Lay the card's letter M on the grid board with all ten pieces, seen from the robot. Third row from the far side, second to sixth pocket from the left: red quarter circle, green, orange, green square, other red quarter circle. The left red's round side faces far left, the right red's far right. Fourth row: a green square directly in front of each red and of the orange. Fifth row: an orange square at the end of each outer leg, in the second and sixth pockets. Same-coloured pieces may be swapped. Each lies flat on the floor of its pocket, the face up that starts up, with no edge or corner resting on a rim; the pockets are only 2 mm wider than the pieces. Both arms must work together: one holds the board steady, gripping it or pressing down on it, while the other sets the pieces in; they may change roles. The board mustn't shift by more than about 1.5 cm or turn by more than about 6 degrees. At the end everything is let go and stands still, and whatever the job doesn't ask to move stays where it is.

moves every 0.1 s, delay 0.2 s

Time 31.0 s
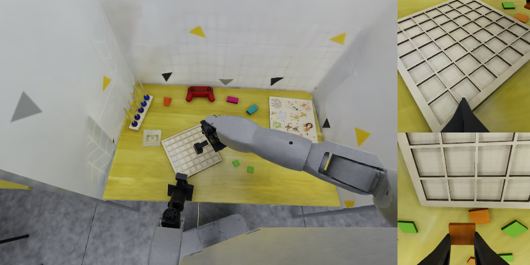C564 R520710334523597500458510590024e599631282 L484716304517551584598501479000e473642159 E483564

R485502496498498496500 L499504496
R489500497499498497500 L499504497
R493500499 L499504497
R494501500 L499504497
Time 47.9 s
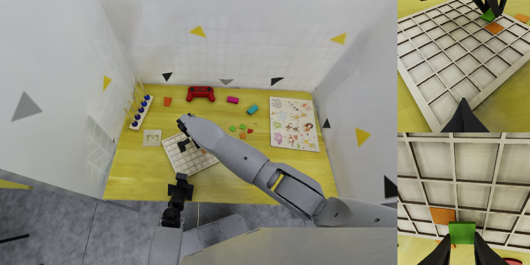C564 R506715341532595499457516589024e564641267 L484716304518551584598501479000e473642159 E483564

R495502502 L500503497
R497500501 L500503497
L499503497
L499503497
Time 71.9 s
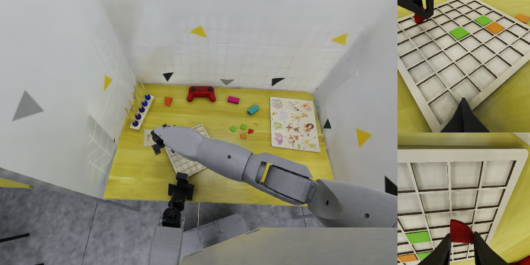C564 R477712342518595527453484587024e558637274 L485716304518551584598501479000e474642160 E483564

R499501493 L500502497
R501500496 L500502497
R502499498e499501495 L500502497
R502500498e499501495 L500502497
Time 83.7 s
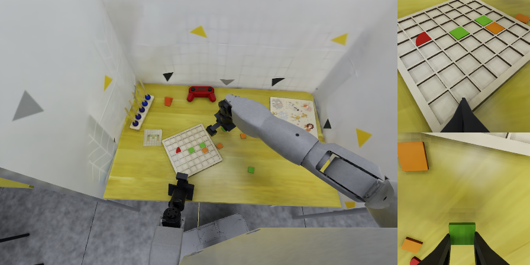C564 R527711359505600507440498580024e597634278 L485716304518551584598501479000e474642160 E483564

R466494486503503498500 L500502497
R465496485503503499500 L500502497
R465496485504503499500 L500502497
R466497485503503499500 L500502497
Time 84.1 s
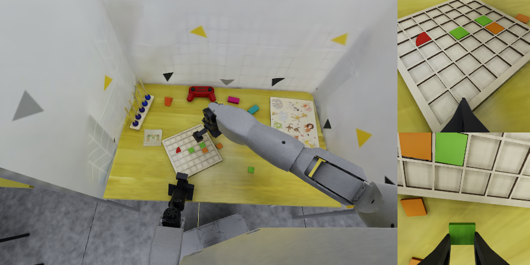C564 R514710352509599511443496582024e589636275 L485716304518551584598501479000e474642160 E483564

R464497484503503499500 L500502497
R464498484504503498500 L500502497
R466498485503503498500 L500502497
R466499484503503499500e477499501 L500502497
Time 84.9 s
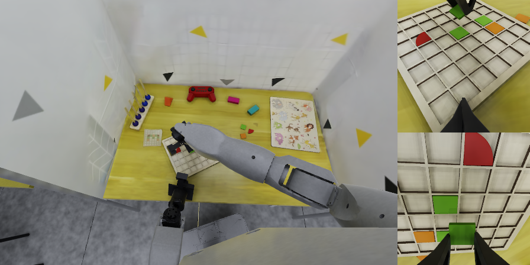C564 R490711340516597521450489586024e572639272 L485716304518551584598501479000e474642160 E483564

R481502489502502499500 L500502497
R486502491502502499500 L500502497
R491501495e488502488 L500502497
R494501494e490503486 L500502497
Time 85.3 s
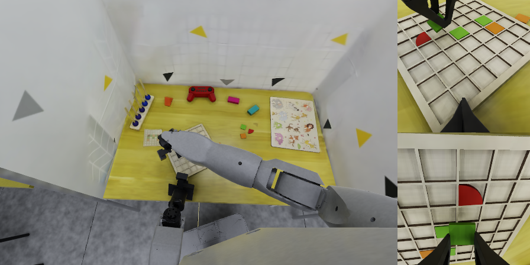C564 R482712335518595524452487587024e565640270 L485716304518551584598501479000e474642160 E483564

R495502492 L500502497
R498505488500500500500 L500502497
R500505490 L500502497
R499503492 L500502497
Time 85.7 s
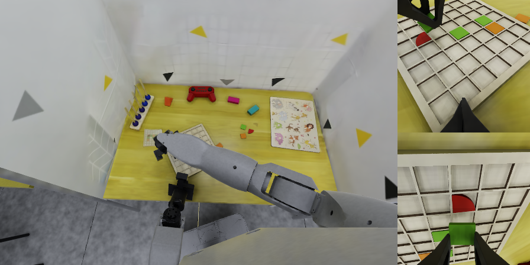C564 R480712334518595525453485587024e562640267 L485716304518551584598501479000e474642160 E483564

R498502494e493502487 L500502497
R497501496e492503486 L500502497
R497502493 L500502497
R499501495 L500502497
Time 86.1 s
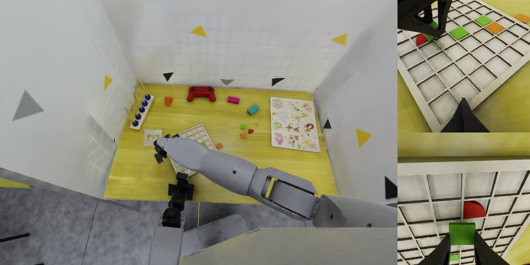C564 R480713333518595526454485587024e561641264 L485716304518551584598501479000e474642160 E483564

L500502497
L500502497
L500502497
L500502497
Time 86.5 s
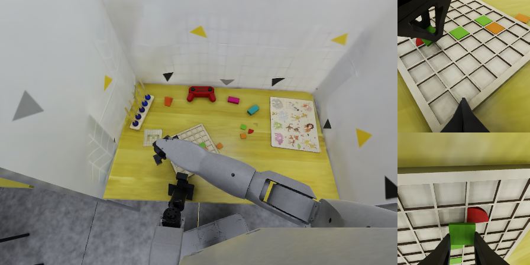C564 R479714331518595526453485587024e560642262 L485716304518551584598501479000e474642160 E483564

L500502497
L500502497
L499502497
L500502497
L500502497
L500502497
L500502497
R499501498 L500502497
R499503496 L500502497
R499504495 L500502497
R498504493 L500502497
R497504493 L500502497
R497502494e494501489 L500502497
R498501496e495501490 L500502497
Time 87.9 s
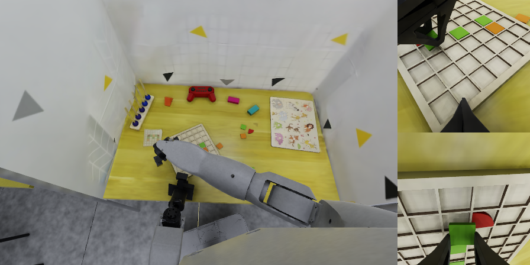C564 R479716330518595526453485587024e560642261 L485716304518551584598501479000e474642160 E483564

R498500496 L500502497
R499500497 L500502497
L500502497
L500502497
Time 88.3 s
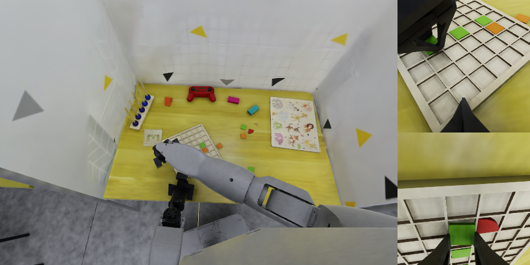C564 R479717329518595526453485587024e559643259 L485716304518551584598501479000e474642160 E483564

L500502497
L500502497
L500502497
L500502497
L500502497
L500502497
L500502497
L500502497
R498498498 L500502497
R496498496 L500502497
R496498496 L500502497
R498498498 L500502497
L500502497
L500502497
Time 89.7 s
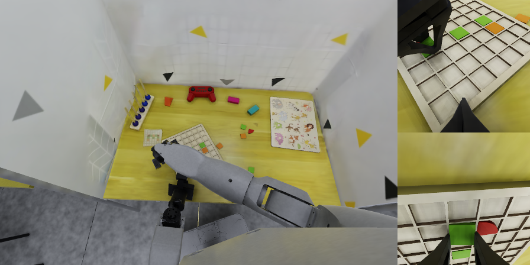C564 R477716328518595526453485587024e558643259 L485716304518551584598501479000e474642160 E483564

L500502497
L500502497
L500502497
L500502497
L500502497
L500502497
L500502497
L500502497
L500502497
L500502497
R500499500500499500507 L500502497
R500499500500499500507 L500502497
L500502497
L500502497
L500502497
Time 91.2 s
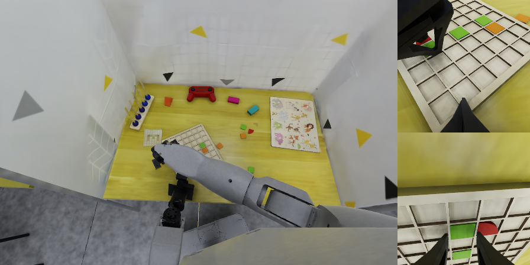C564 R477716328518595526453485587030e558643259 L485716304518551584598501479000e474642160 E483564

L500502497
R504492502 L500502497
R508485504 L500502497
R520483511497498501527 L500502497
R531487517495496502527 L500502497
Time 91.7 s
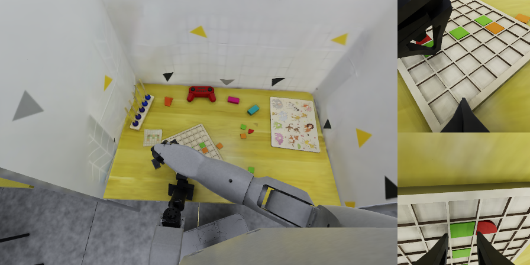C564 R477714327517595525452485587030e561643259 L485716304518551584598501479000e474642160 E483564

R529492516496497501515 L500502497
R532495516496498501500 L500502497
R532496513494496502500 L500502497
R525495510496496502500 L500502497
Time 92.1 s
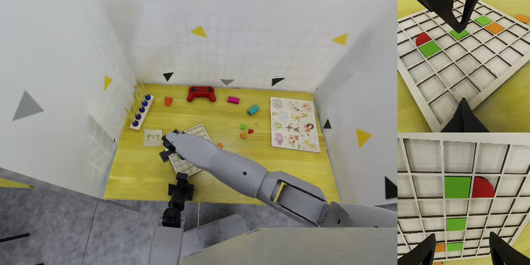C564 R488710334514597520448490585056e569643262 L485716304518551584598501479000e474642160 E483564

R529496514496497502500 L500502497
R533498515494496503500 L500502497
R529499513496497502500 L500502497
R532500514497497501500 L500502497
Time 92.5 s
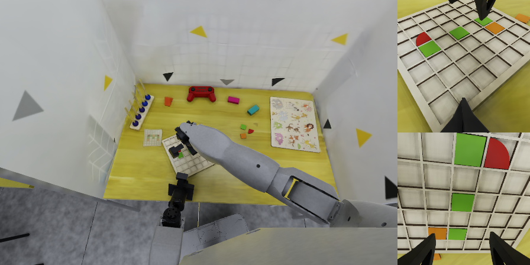C564 R496709337508599512443495582056e577642264 L485716304518551584598501479000e474642160 E483564

R532501512495496503500 L500502497
R526501509495496503500 L500502497
R526504509497497502500 L500502497
R524505507497497502500 L500502497
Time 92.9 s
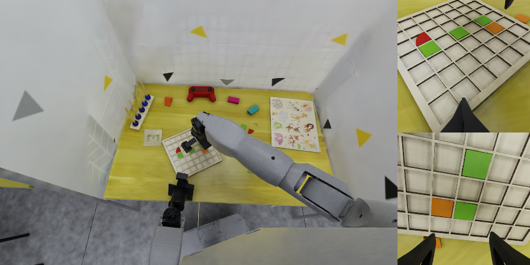C564 R507709342504600505439498579056e584641266 L485716304518551584598501479000e474642160 E483564

R522506504496498502500e517494506 L500502497
R520506504497498501500e516494506 L500502497
R516503505 L500502497
R510503501 L500502497
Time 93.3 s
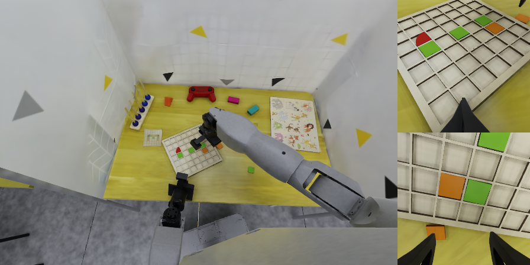C564 R515712343500600500436500577056e590640267 L485716304518551584598501479000e474642160 E483564

R507503497 L500502497
R505503496499499501500 L500502497
R505504496 L500502497
R505503497 L500502497
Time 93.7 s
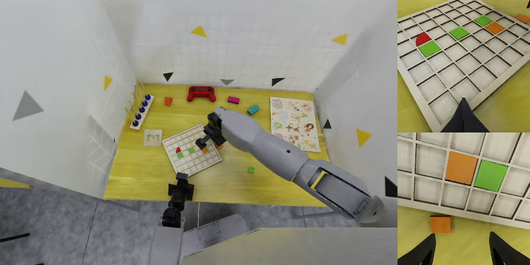C564 R518713344500600500435500576056e593639268 L485716304518551584598501479000e474642160 E483564

R506502498 L500502497
R507502498 L500502497
R507502498 L500502497
R505501500 L500502497
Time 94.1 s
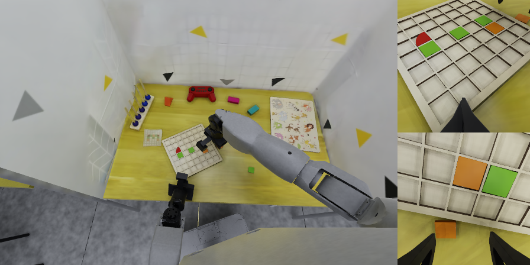C564 R519715343500600500435500576056e593639267 L485716304518551584598501479000e474642160 E483564

R502499501 L500502497
R501498501 L500502497
R500498501 L500502497
R501498501 L500502497
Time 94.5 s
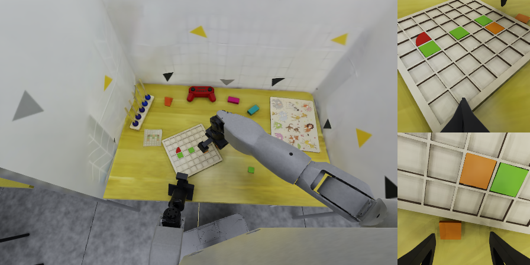C564 R520715342500600500435500576056e594640266 L485716304518551584598501479000e474642160 E483564

R501498501 L500502497
L500502497
L500502497
L500502497
L500502497
L500502497
L500502497
L500502497
R503501499500501500485 L500502497
R507503497500501500485 L500502497
R510503495500501500492 L500502497
R510503495 L500502497
R507504497 L500502497
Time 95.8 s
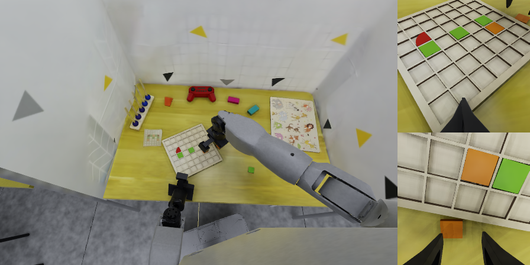C564 R522716342500600500436500577041e596640265 L485716304518551584598501479000e474642160 E483564

R503504500 L500502497
R501505501 L500502497
R501505501 L500502497
R501505501 L500502497
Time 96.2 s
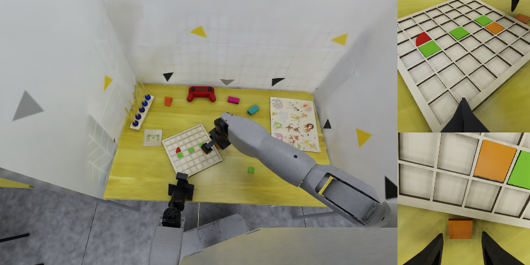C564 R524718341500600500436500577041e597640264 L485716304518551584598501479000e474642160 E483564

R501503501 L500502497
R500502500 L500502497
R499501500 L500502497
R499500500500500500482 L500502497
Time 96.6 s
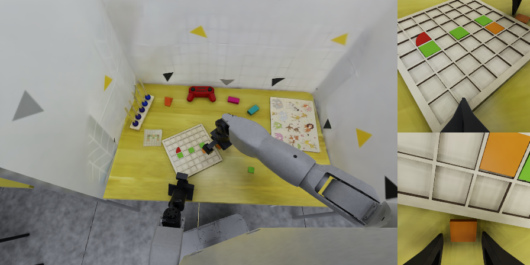C564 R525720342500600500436500577041e597640264 L485716304518551584598501479000e474642160 E483564

R499500500500500499482 L500502497
R498500501500500500490 L500502497
R497500502 L500502497
R498501501 L500502497
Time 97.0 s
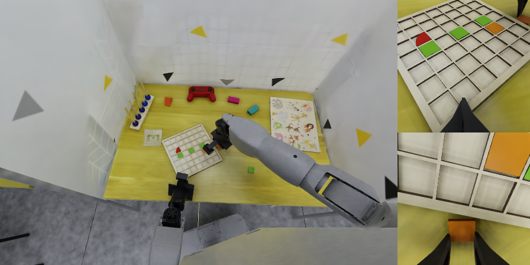C564 R526720341501600499436501577024e597640264 L485716304518551584598501479000e474642160 E483564

R498501501 L500502497
R495493500 L500502497
R492485499 L500502497
R480478496504502498500 L500502497
R470475493506505496500 L500502497
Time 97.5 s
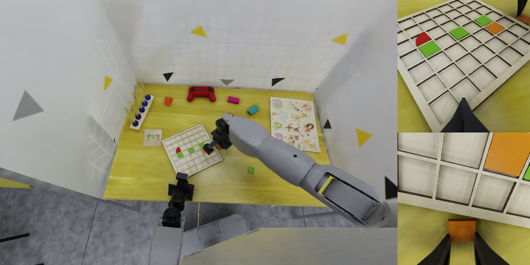C564 R525719341500600499436500577024e596640264 L485716304518551584598501479000e474642160 E483564

R461482489506504496500 L500502497
R455487487505503497500 L500502497
R465489492504503498500 L500502497
R468491493504504498500e480500505 L500502497
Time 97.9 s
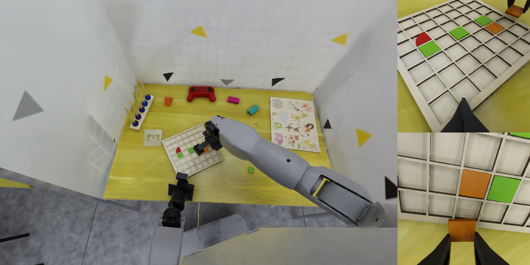C564 R513713338507599508441497581024e592641264 L485716304518551584598501479000e474642160 E483564

R466494492505505497500e478499506 L500502497
R470495493505503497500 L500502497
R467496491504503498500 L500502497
R464498489505504497500 L500502497
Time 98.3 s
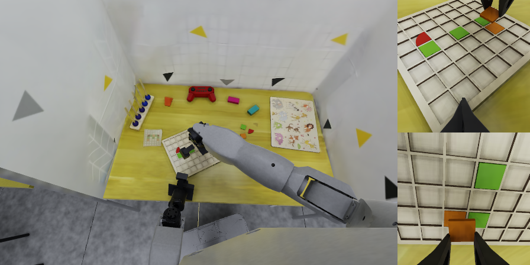C564 R502711335511598515446493584024e583642264 L485716304518551584598501479000e474642160 E483564

R468499489504504497500 L500502497
R470500488503503498500 L500502497
R477501490504503498500 L500502497
R481502491504503498500 L500502497
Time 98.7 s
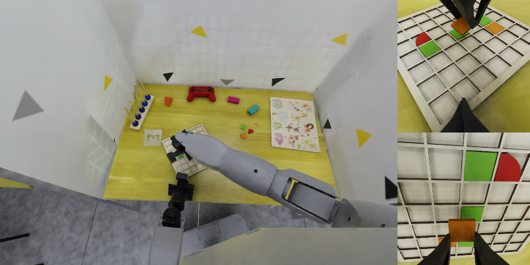C564 R489711331514597521450489586024e574643263 L485716304518551584598501479000e474642160 E483564

R485502491502502498500 L500502497
R489501494501502499500 L500502497
R492500494e489501489 L500502497
R495500493e491502486 L500502497
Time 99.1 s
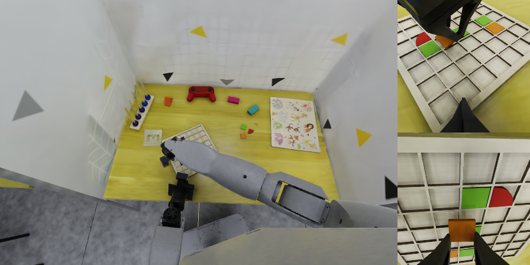C564 R485713328518595524453487587024e568643261 L485716304518551584598501479000e474642160 E483564

R495501491 L500502497
R495505486499500499500 L500502497
R496504488 L500502497
R496502491 L500502497
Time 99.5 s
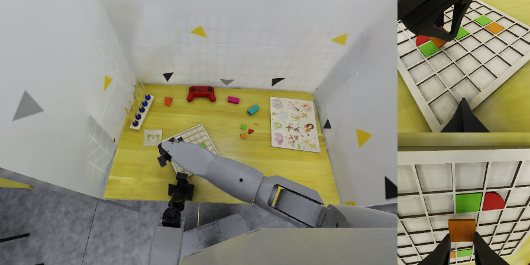C564 R484713327518595525453486587024e565644259 L485716304518551584598501479000e474642160 E483564

R497500494e493502486 L500502497
R498499495e494501487 L500502497
R496499493 L500502497
R497499494 L500502497
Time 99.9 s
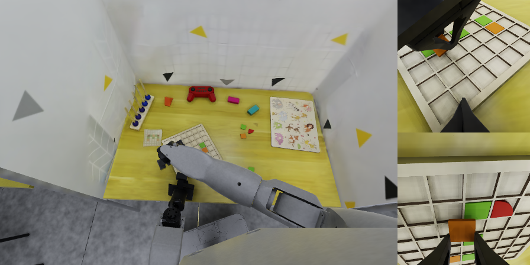C564 R483714326519595526454485587024e564644256 L485716304518551584598501479000e474642160 E483564

R499498498 L500502497
R499498498 L500502497
R499498499 L500502497
R499498499 L500502497
R499498499 L500502497
L500502497
L500502497
L500502497
L500502497
L500502497
R499499498501501500500 L500502497
R498500496501503500500 L500502497
R497501495 L500502497
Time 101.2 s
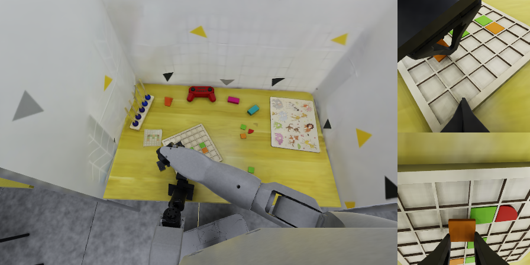C564 R483715325519595525454486588024e563645254 L485716304518551584598501479000e474642160 E483564

R497503494 L500502497
R500503496e495500489 L500502497
R502502498e496500491 L500502497
R501501497 L500502497
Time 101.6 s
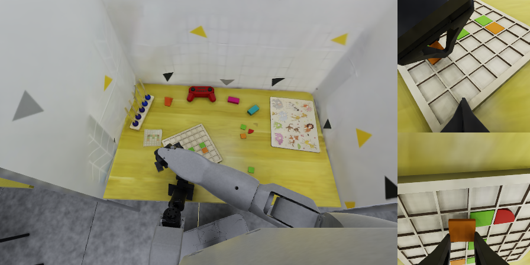C564 R482715323519595526455485588024e562645253 L485716304518551584598501479000e474642160 E483564

L500502497
L500502497
L500502497
L500502497
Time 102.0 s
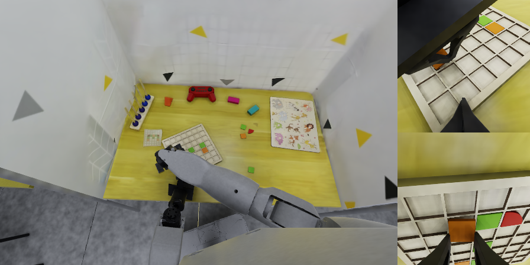C564 R482716322519595525456486589024e561645251 L485716304518551584598501479000e474642160 E483564

L500502497
L500502497
L500502497
L500502497
L500502497
L500502497
R500500500 L500502497
R499501500 L500502497
L500502497
R499499499 L500502497
R498499498e496499494 L500502497
R499499499e496499494 L500502497
R498498499 L500502497
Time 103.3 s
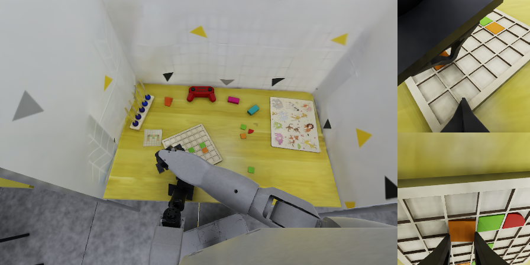C564 R482716322519595525456486588024e561645251 L485716304518551584598501479000e474642160 E483564

L500502497
L500502497
L500502497
L500502497
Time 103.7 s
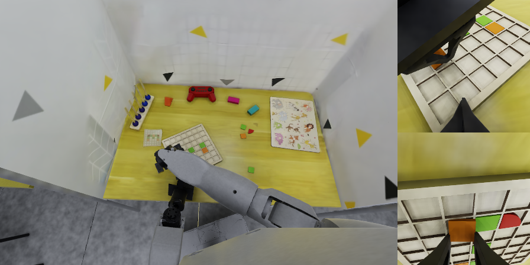C564 R482716322519595525456485588024e560645250 L485716304518551584598501479000e474642160 E483564

L500502497
L500502497
R500498501 L500502497
L500502497
R500498500 L500502497
L500502497
R500499499 L500502497
R500499497 L500502497
R500498497 L500502497
R500498498 L500502497
R500498499500500500507 L500502497
R500498499500500500507 L500502497
L500502497
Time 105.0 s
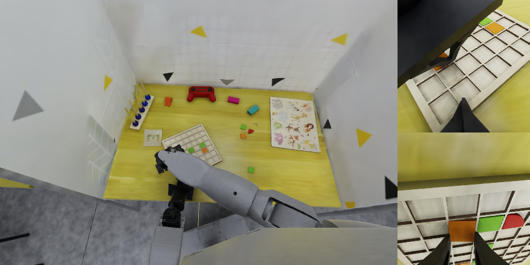C564 R482716322519595526455485588026e560645249 L485716304518551584598501479000e474642160 E483564

L500502497
L500502497
L500502497
R506493500 L500502497
